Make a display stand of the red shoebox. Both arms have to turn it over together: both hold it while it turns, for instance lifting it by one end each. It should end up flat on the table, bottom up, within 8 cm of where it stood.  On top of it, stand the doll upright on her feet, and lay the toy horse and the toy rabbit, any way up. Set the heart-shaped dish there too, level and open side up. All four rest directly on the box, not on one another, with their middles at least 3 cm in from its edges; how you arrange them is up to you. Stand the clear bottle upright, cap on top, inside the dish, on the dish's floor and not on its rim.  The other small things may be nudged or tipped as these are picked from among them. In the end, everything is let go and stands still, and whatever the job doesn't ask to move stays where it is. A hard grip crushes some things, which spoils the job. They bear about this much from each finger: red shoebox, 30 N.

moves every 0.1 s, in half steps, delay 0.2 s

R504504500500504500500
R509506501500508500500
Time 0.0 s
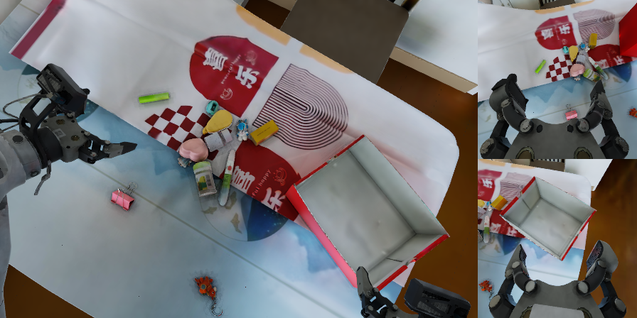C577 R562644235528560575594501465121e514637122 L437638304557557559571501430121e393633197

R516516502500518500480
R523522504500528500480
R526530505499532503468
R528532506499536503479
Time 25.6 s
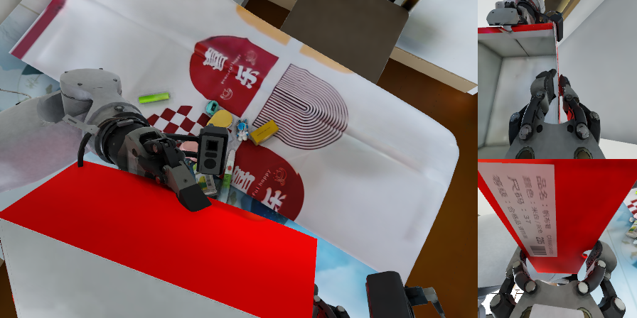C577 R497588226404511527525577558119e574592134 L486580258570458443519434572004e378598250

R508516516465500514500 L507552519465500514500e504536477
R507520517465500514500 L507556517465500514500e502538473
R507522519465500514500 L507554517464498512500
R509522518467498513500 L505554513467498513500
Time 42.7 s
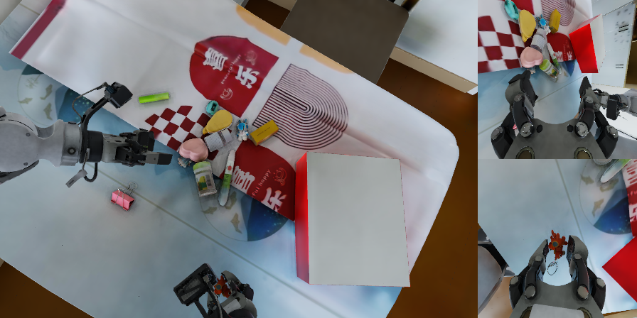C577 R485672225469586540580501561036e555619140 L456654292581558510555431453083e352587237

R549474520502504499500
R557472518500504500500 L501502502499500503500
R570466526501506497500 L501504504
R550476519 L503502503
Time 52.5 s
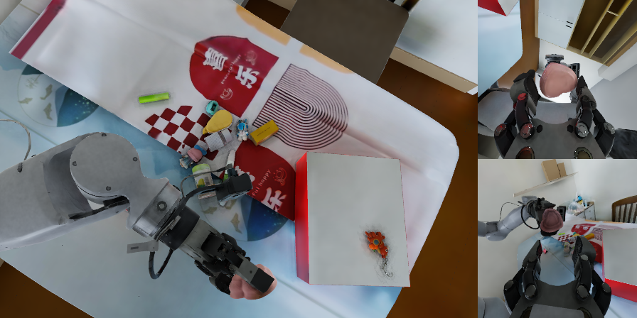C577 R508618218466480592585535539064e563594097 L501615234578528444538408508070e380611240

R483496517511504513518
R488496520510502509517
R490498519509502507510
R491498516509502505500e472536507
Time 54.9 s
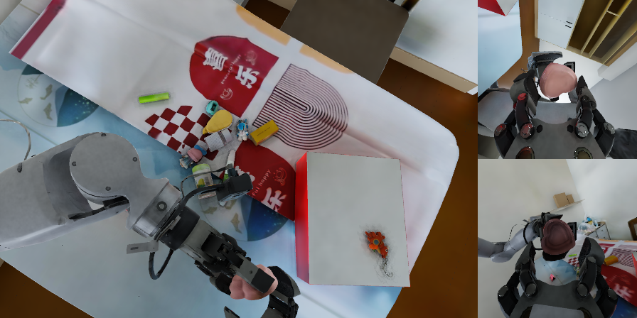C577 R498614235472452583577541549087e546623111 L501615234578527444538408508070e380611240

R500500500500500500489
R500500500500500500489
R500500500500500500489
R500500500500500500489
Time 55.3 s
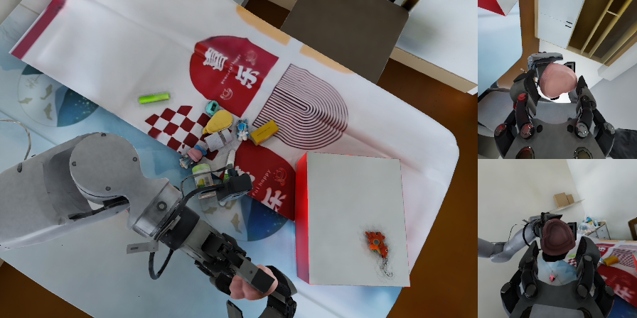C577 R498614235472452583577541549072e545624112 L501615234578527444538408508070e380611240

R500500500500500500489
R500500500500500500489
R500500500500500500494
R500500500500500500494
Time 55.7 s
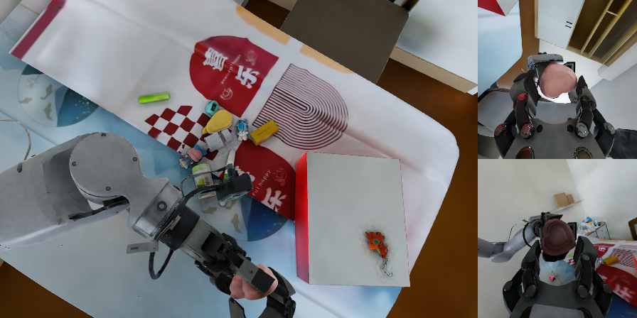C577 R498614235472452583577541549066e545624112 L501615234578527444538408508070e380611240

R500500500500500500494 L500500500498500501520
R500500500500500500504 L500500500498500501520
L500502500500500500514
hold
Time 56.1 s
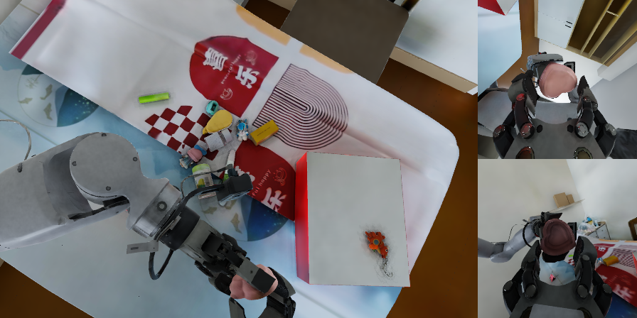C577 R497614235472452583577541549066e545624112 L501615234578527444538408508081e380611240

hold
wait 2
R502500495 L497500503
R506502489 L496498506
R514506481497500499500 L490496517
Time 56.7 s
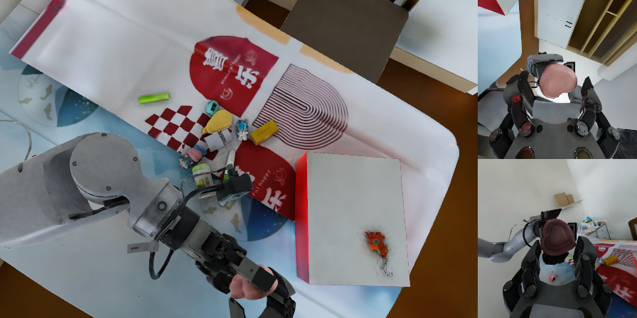C577 R498614235472452583577541549066e546623111 L501615234578527444538408508089e380611240

R520508479494500496500 L484496526503500501500
R527514487486500491500 L472492537508500503500
R531520496478500487500 L463488543513504506500
R533522508474498482500 L456490552520506507500
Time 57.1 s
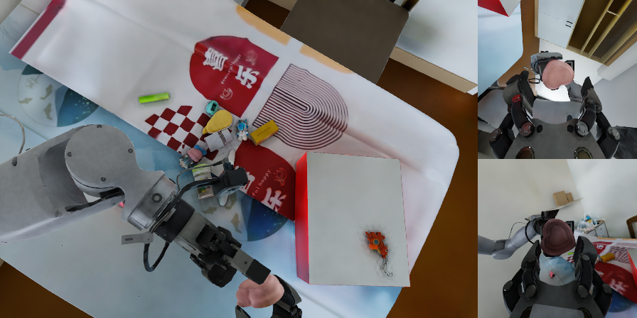C577 R500616232471456585578541548066e549620109 L499615237578528444539408508089e379609241

R534522516470498479500 L455492554523506510500
R538518519470500478500 L461508559526508511500
R536518520470498478500 L470518559529510512500
R534518521470498479500 L483532560527508513500
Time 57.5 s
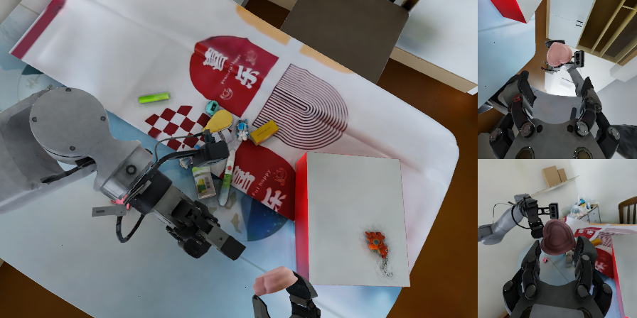C577 R507622235466479592582541540066e556612106 L490613247573540445544410493089e376602246

R534514521473500481500e519478503 L494538561526508511500
R522506513484500487500e510490503 L500530539516506507500
R522506513484500487500 L504528537514506507500
R526516518474498484500 L502542549519508510500e527468526
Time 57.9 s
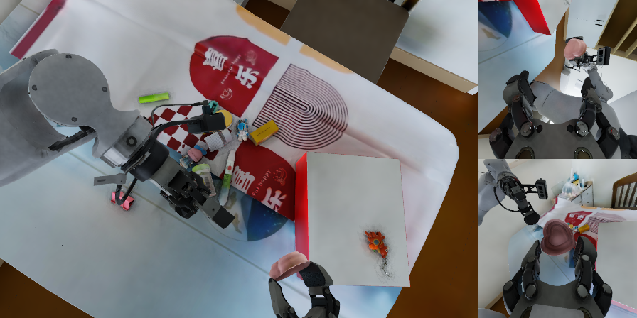C577 R513627239464504593587537532066e561606107 L486620259566556449550417474089e379596251

R524504516482498488500 L505530539516506507500e518466523
R524504516484500487500 L502532542518506508500
R526516518476500484500 L501542551523508510500
R522506517482500488500 L503532540516506509500
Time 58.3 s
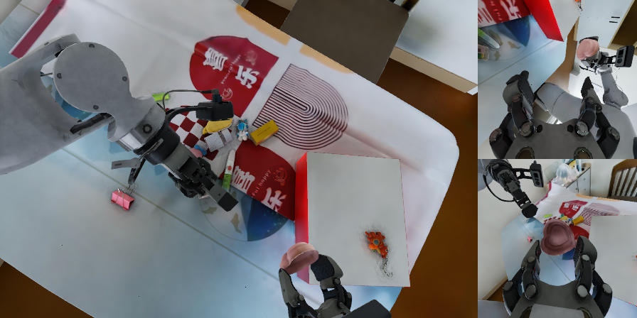C577 R517631242464522591590533528066e564604109 L487628267560565453552424462089e384591255

R523506519484500487500 L505530539516506509500
R527516519476498484500 L503540551521508509500e533474517
R522508517482498488500 L504532537516506507500e523472515
R523504519483500490500 L502534542516504509500
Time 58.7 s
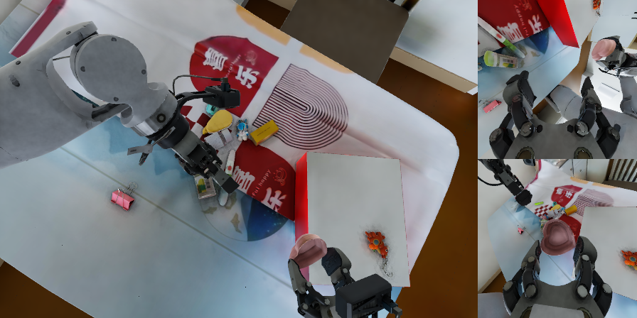C577 R522636244467541585593528523066e565604114 L487636276553575460554434448089e389589257

R526518518475500486500 L503540551521508511500
R521508520484500487500 L503532540516506509500
R521506522484500487500 L505530539516506507500
R525516520474498484500 L503542551521508509500
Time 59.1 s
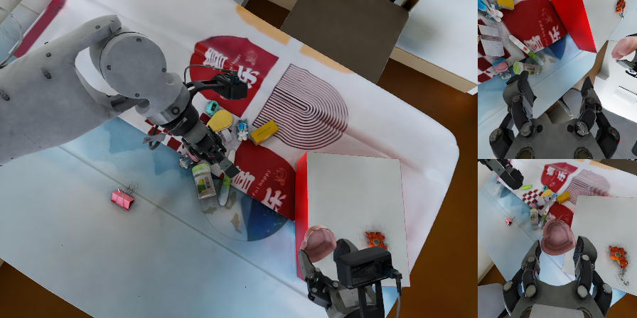C577 R528639248472558576596521519066e567605123 L487644285545583468556446437089e397585260

R521508520482500488500 L505532539517504506500e531482507
R520506522485500489500 L505530539518504508500e532482505
R524518518475498486500 L500540554521508511500
R521508520482500488500 L503532540516506507500
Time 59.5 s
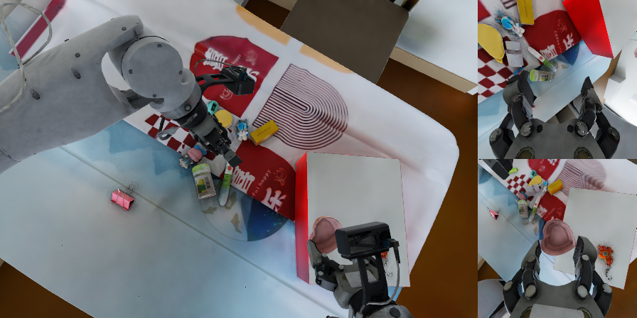C577 R532643250477571567597515517066e567605132 L488651293540589477555456429089e403584260

R520506522482500488500e492502555 L503534540516506509500
R524518518474498484500e490496568 L503542551523508510500
R516510519483498490500 L505530535516506507500
R514512520485498489500 L502530527516506509494
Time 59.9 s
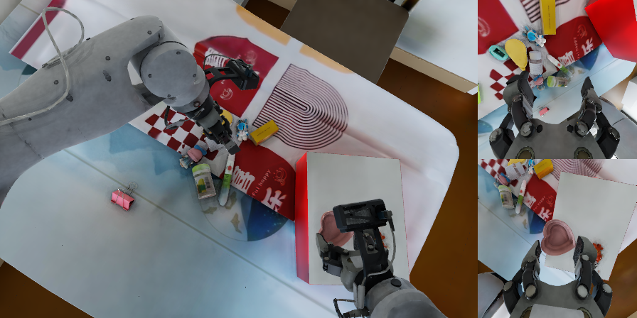C577 R537647252485583553598508515066e567605143 L487659303533594488553471421089e411583260

R519520514482500488500 L502534533521506509494
R510514513486500493500 L504526520516506507495
R506516510491500495500e503480525 L501524513516506507489
R507522508494498496500e507480517 L500526511518506508489
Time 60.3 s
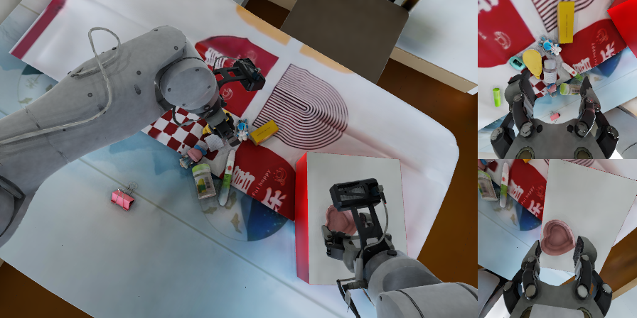C577 R541651255492591541599502515066e565603153 L488666309526596499550486415084e418584258

R508522503496498495500 L503526503514508507489
R505512502 L502516499508506503489
R499512503 L502510499507502502489
R501514502 L499510503508502503489
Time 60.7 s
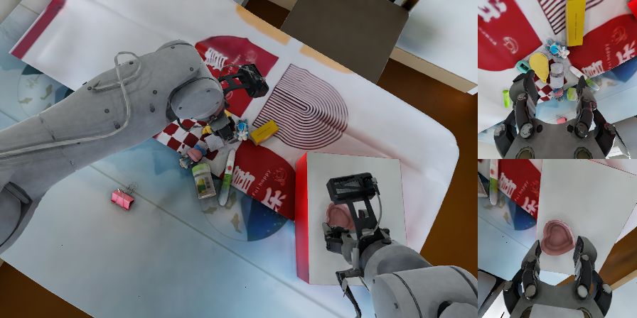C577 R542655256494592538599500516066e565600156 L488671311522597507547496412070e419585258

R498516501e505490502 L498512501506502504489
R497516499e507488502 L500512500508502503489
R506510498 L504508499505502502489
R504508500 L501508497504502500493
